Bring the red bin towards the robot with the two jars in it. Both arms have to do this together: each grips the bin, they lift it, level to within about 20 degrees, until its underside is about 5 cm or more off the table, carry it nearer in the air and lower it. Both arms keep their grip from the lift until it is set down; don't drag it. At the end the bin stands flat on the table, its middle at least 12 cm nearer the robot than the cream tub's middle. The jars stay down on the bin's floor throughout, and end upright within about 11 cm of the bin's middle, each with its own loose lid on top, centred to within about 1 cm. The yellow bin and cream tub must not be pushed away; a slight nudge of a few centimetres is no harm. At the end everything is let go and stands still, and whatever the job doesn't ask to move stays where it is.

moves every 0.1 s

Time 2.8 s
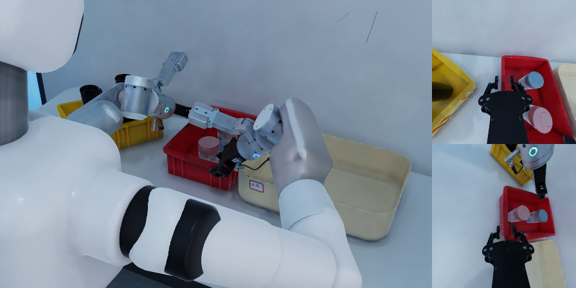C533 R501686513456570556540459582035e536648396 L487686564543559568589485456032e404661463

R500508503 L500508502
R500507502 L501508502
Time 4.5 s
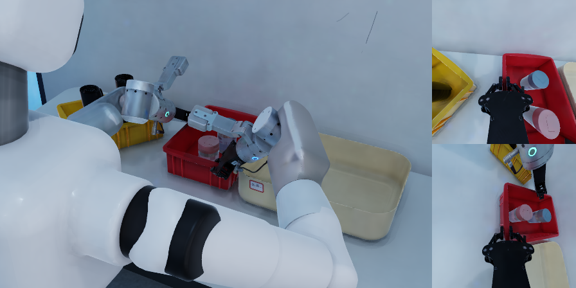C533 R500688514457571556541460582016e536648397 L487688565543559568589486456012e403660465

R498470501 L498469501
R496464495 L497463495
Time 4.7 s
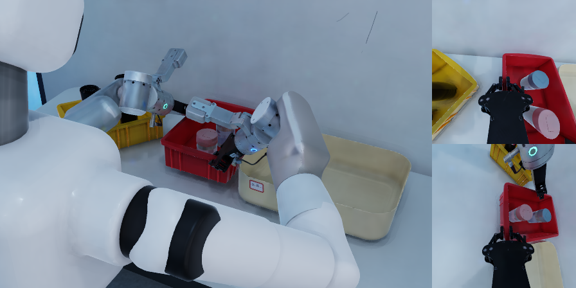C533 R499682513457571556541460582016e537646398 L486682564542560568589487456012e402660465

R493464488 L494464488e491502501
R489471480 L490471479e485507495
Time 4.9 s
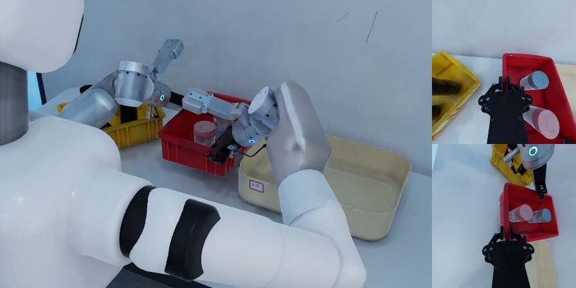C533 R497676510457571556541460582016e538645396 L484675561542559569589486457012e401661465

R486478474 L486477474
R491489483 L492489483
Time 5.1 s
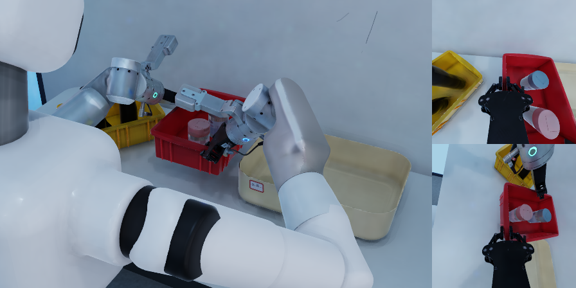C533 R495672506457570556541460582016e539646393 L482672557542559569589487457012e399662463

R490495481e509497485 L491497481
R485497473e509499479 L485499473e479512487
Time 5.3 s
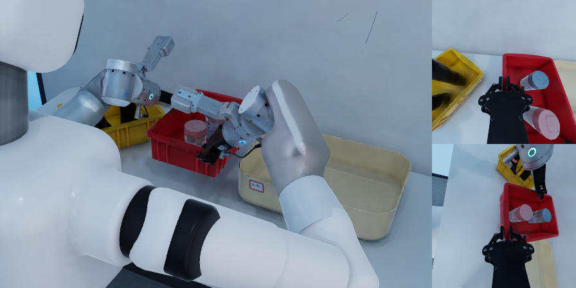C533 R492671502457570556541460582016e541645390 L479671553543559569589486457012e396665461

R489499478 L489500478e479507493
R488499478 L488500478
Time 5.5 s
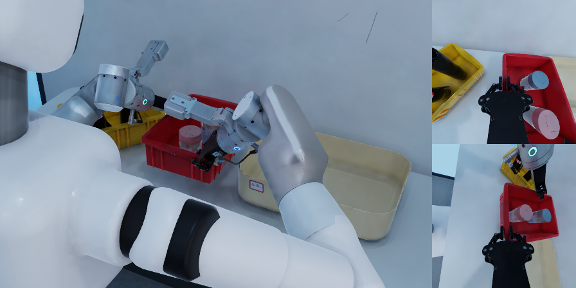C533 R490672497457570556541460582016e542646386 L477671548543559569589486457012e392667459

R485498472 L485498473
R487498477 L488499477
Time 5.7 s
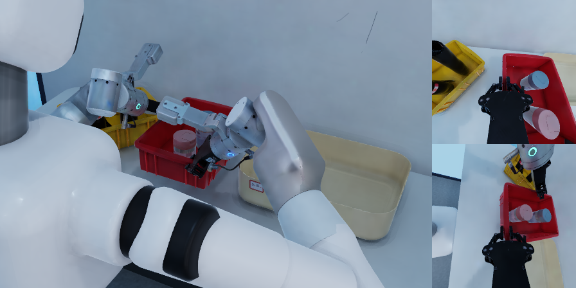C533 R487672493457570556541460582016e542646383 L474671544543558569589486457012e390668456

R487502478 L488504477e478506489
R484505473 L485507473e472506487
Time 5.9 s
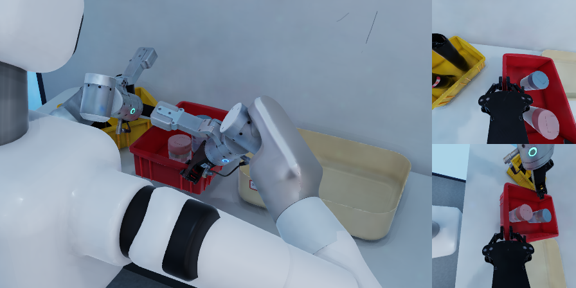C533 R484672487457570556541459582016e543647379 L471672538543558569589486457012e385670453

R485516473 L485517473
R488522478 L489523478
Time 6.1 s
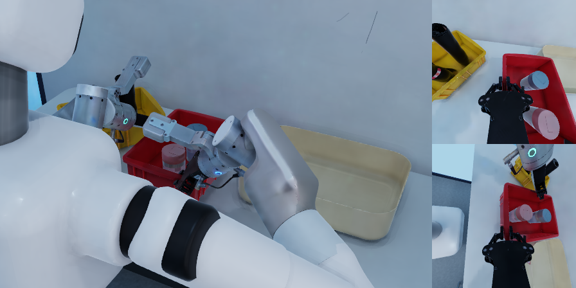C533 R482675484457570557541459582016e543648376 L469674535543558569589486457012e381671450

R493517486 L493519486
R496515492 L496517493
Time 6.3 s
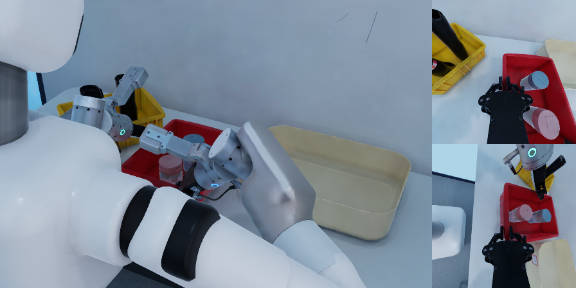C533 R480679480457570556541460582016e542650373 L467679531543559569589486457012e377672447

R498515496 L498516497
R498517496 L498518497
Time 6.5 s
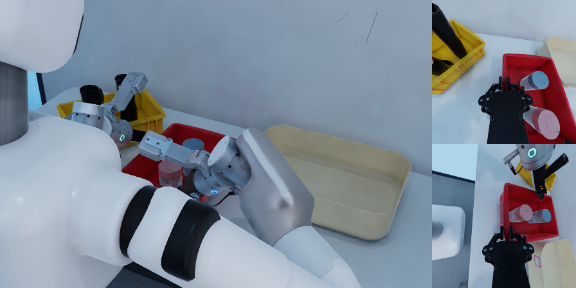C533 R480683480457570557541459582016e541650371 L467682531543558569589485456012e375672446

R498514497 L498515497
R499511498 L499511499
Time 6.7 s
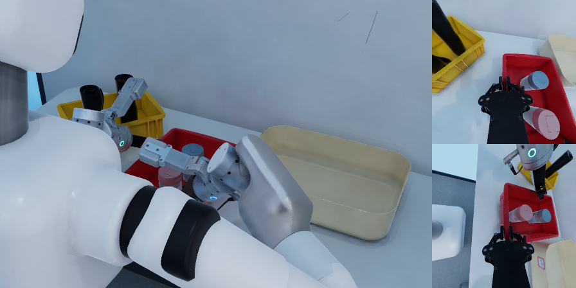C533 R479685479457570556541459582016e541651370 L467685530543558569589485456012e374672446

R499508500 L500509500
R500507500 L500507500
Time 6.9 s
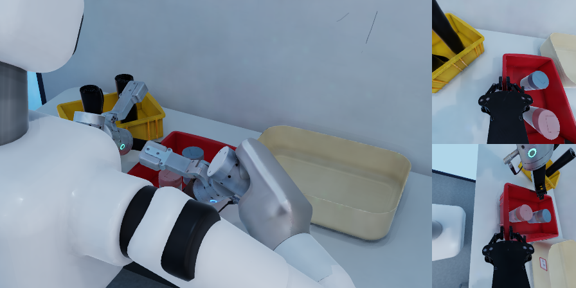C533 R479687479457570556541459582016e541651370 L467687530543558569589486456012e373672445

R499507500 L499507500
R499507500 L500507500
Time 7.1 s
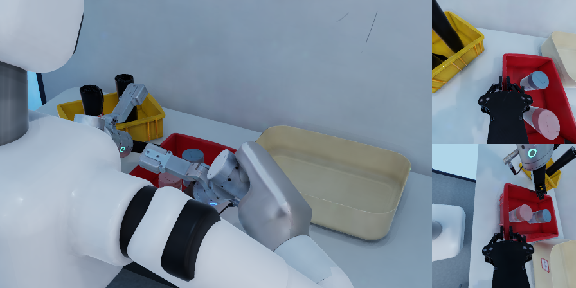C533 R479688479457570556541459582016e540652369 L467688530543558569589486456012e373672445

R499506500 L500507500
R499504500 L500504500
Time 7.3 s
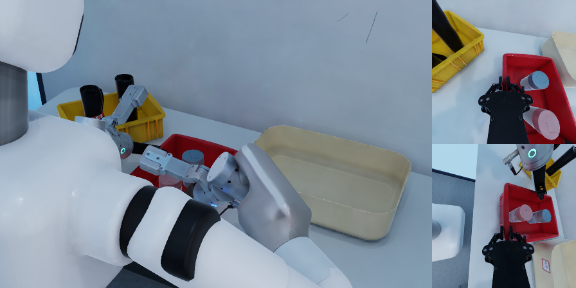C533 R479689479457570557541459582016e540652369 L467689530543558569589486456012e373672445

R499502499 L500503500
R499502499 L500503499
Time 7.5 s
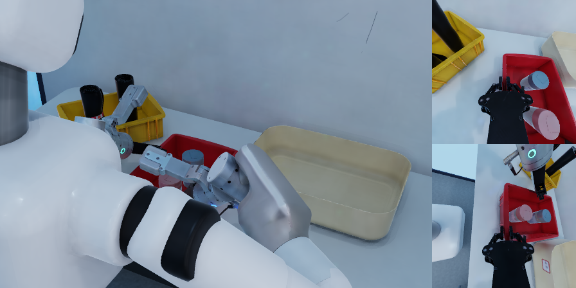C533 R479689479457570557541459582016e540652369 L467689530543558569589486457012e373672445

R499502499 L500503499
R499502499 L500503499
R500502499 L500503499
R500502499 L500503499
R500502499 L500503499
R500502499 L500503499
R500502499499500500520 L500503499500500500521
R500502499499500500520 L500503499500500500521
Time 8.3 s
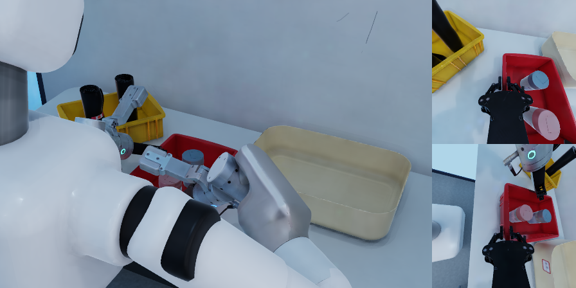C533 R479690479456570557540459582025e540652369 L467690530543558569589485456021e372672445

R500501499500500500516 L499502499500500501516
L499498501
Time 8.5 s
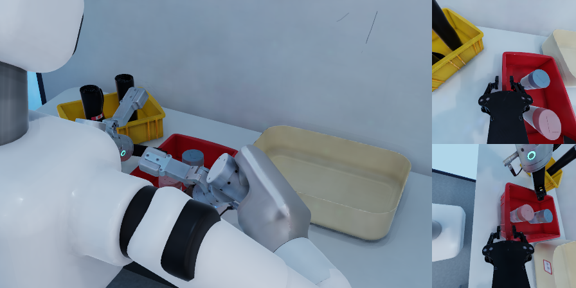C533 R479690479456570556540459582034e540652369 L467690530543558569589486456030e372672445

L499498501
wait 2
R499488495 L497487499
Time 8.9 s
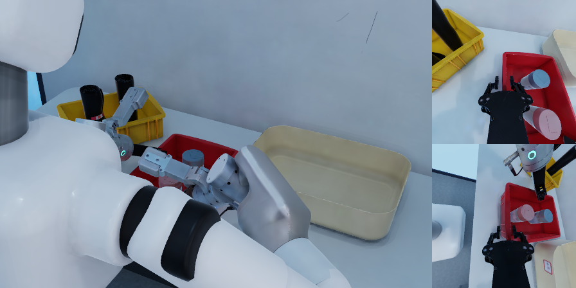C533 R479690479456570556540459582034e540652369 L467690530543558569589486456030e372672445

R498477490 L495475497
R494468482502498504500 L491464491504500497500
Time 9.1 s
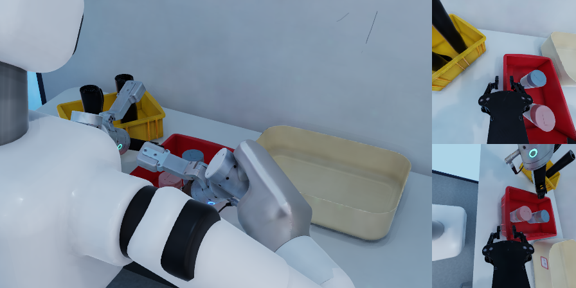C533 R478684476455569557541459582034e541651367 L465684529543557570589486456030e372672444

R491463476504496508500 L488459486508499495500
R491471474504496509536 L485469483510498495540
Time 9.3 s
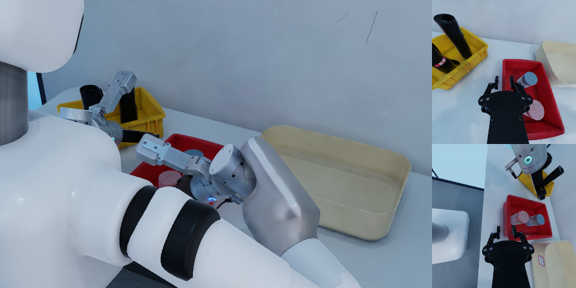C533 R476676471449564557541459582040e542649362 L462675526544550574589486457037e369672442

R492479475505496509536 L486477482511498494540
R496491485503497506523 L492492486506500497527
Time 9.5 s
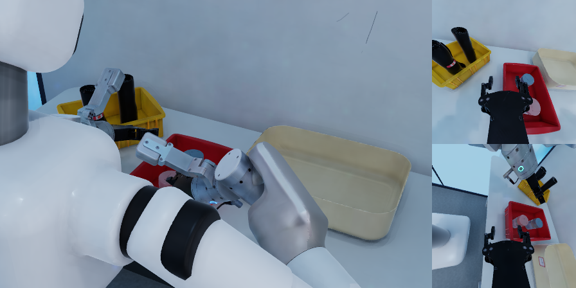C533 R474672467444559558541459582066e543647357 L460671523545543578589485457065e364671439

R501500494500500501506 L498502493501501500509
L500502499
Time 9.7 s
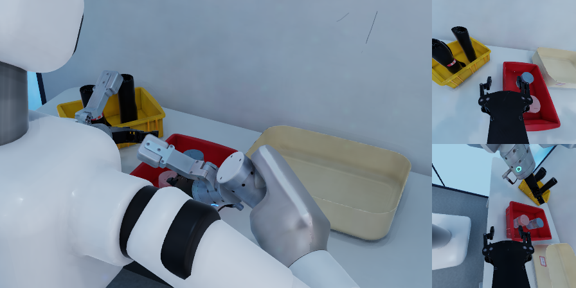C533 R474673466443559558541459582069e543647355 L460671523545543578589486456070e363671438

hold
hold
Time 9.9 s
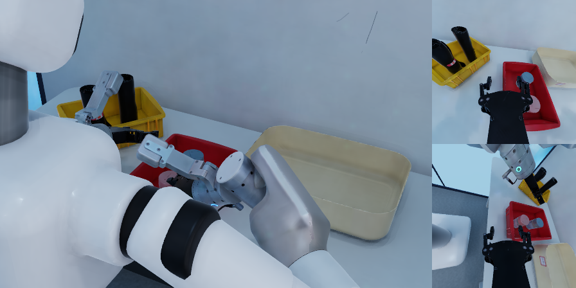C533 R474672466443559558541459582069e543647355 L460671523546543578589486456070e363671438

hold
hold
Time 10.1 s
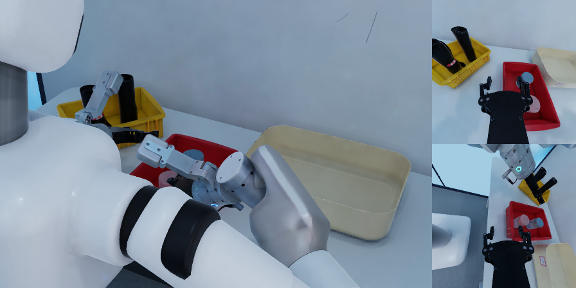C533 R474673466443559558541459582069e543647355 L460671523546543578589486456070e363671438

hold
hold
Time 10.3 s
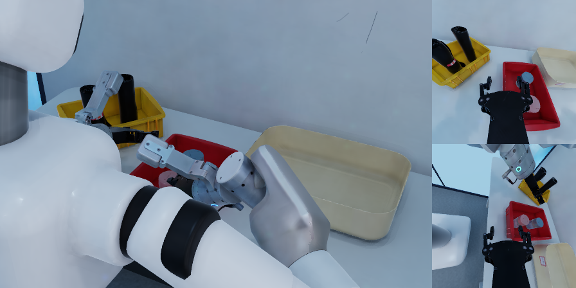C533 R474673466443559558541459582069e543647355 L460671523546543578589486456070e363671438

hold
hold
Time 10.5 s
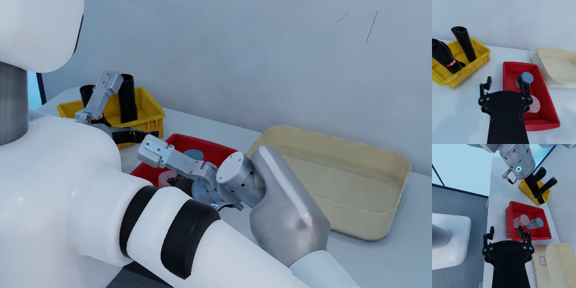C533 R474673466443559558541459582069e543647355 L460671523546543578589486456070e363671438

hold
hold
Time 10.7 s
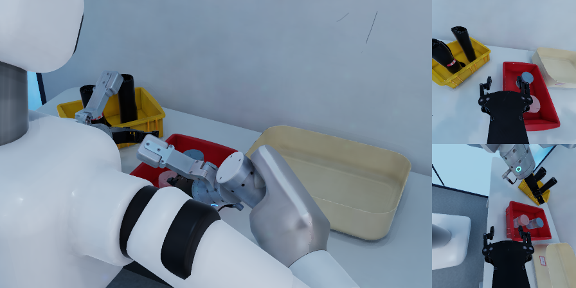C533 R474673466443559558541459582069e543647355 L460671522546543578589486456070e363671438

hold
hold
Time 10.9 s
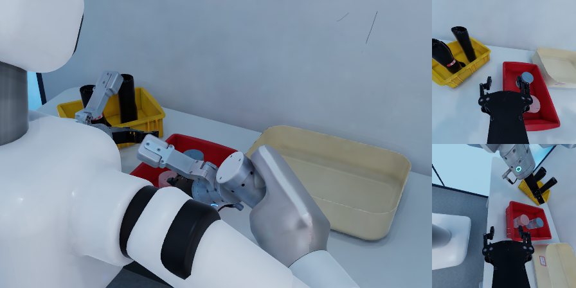C533 R474673466443559558541459582069e543647355 L460671522546543578589486456070e363671438

done
